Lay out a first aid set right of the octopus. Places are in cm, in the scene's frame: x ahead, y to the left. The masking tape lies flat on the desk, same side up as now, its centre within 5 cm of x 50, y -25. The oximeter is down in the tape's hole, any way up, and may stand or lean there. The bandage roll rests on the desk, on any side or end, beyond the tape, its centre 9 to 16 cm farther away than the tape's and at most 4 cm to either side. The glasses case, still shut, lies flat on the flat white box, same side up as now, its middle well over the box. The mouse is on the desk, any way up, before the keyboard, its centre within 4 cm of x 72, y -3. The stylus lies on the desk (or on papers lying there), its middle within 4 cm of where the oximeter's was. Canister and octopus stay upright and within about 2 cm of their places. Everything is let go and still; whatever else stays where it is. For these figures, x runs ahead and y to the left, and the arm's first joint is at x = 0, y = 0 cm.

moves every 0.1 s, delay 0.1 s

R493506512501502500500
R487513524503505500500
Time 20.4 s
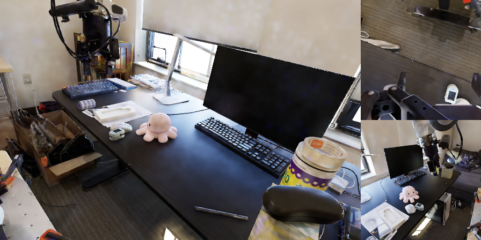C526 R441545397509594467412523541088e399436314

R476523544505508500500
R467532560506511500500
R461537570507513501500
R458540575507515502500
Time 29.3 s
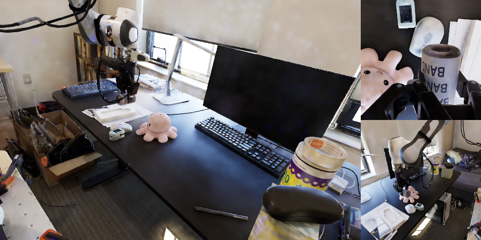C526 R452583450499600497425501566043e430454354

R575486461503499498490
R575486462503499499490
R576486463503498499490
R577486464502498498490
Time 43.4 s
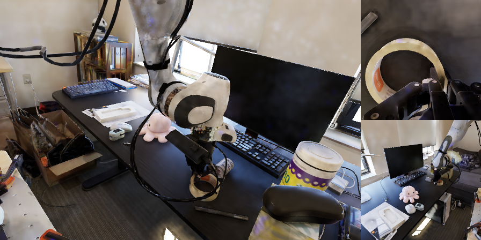C526 R525615374500600500436500577011e460463335

R498498499
R498498499
R498498499
R498498499
R498498499
R498498499
R499498500
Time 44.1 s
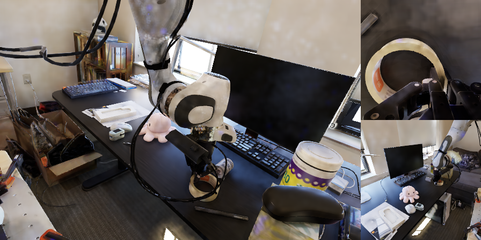C526 R525615374500600500436500577011e459463335

R499498500
R499498500
R499498500
R498499500
hold
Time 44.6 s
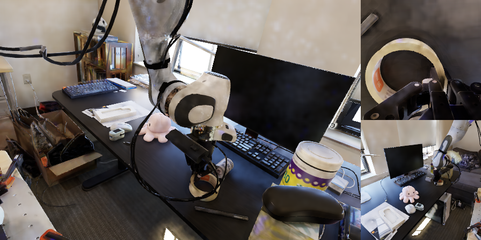C526 R525614374500600500436500577011e459463335

hold
hold
hold
hold
R501500500500500500530
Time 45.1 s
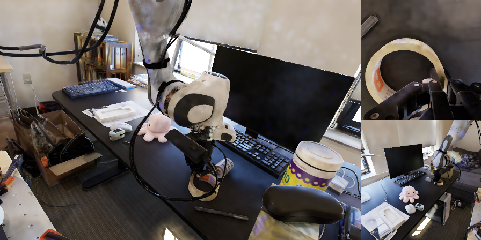C526 R525614374500600499436500577011e459462335

R501500500500500500530
R502478500500504500528
R502457499500508500519
R506432494500512500510
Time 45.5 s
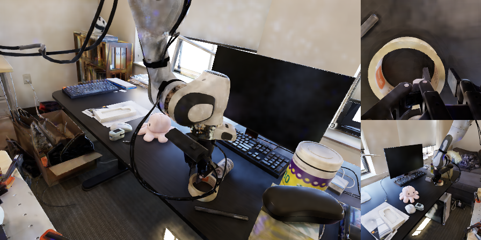C526 R525612374500600499437501578035e457461334

R508415489500515500500
R514410480501516501500
R519412471501517501500
R530425460502518501512
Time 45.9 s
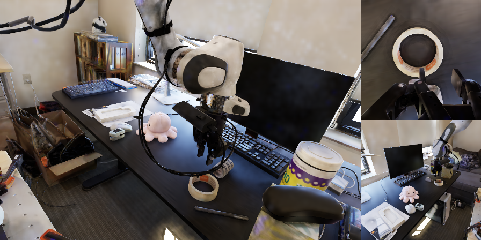C526 R530589372501600498448502586040e448451330

R541437453502518501512
R553456447502518502519
R561470445502518502511
R567484444502518502519
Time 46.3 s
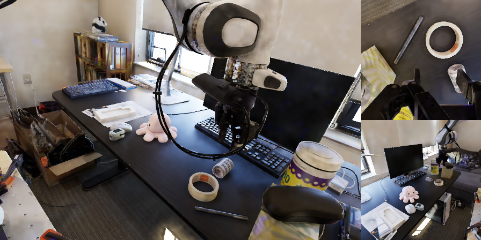C526 R540568356502600498465503593057e441445323

R571493445502517502511
R574500446502517502519
R576504446503517502511
R570506454503515502515
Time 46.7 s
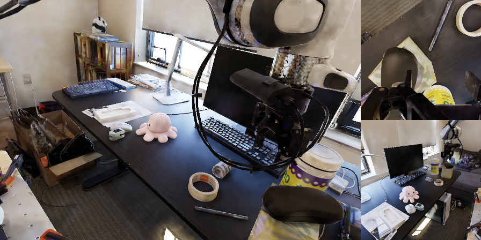C526 R560561334501600498484503599080e449450319

R563507461503513502508
R546508479502508502506
R531510493502504501500
R520510503502502501500
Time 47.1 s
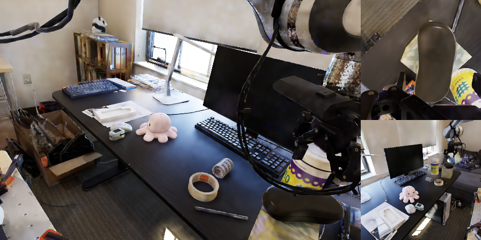C526 R572560323501600497494503600088e457456317

R513510506
R510509505
R509509505
R508508504
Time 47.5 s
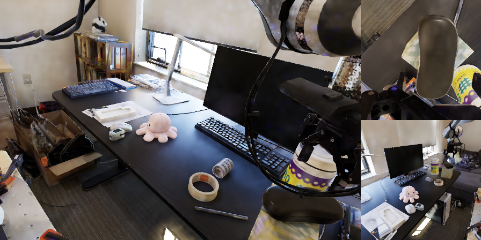C526 R574561324500600498495502600088e459457318

R506506503
R504503501
hold
hold
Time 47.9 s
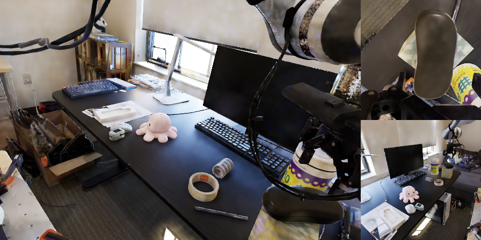C526 R576563325500600499496501600088e461460318

R498498499
R498498499
R497499499
R497499499
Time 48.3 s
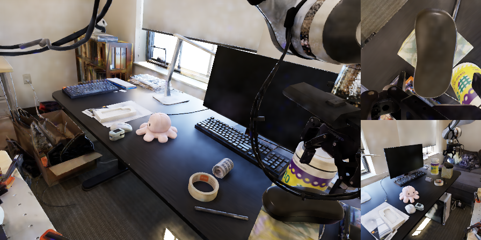C526 R576563325500600499496501600088e462460318

R497499499
R497499500
R497499500
R497499500
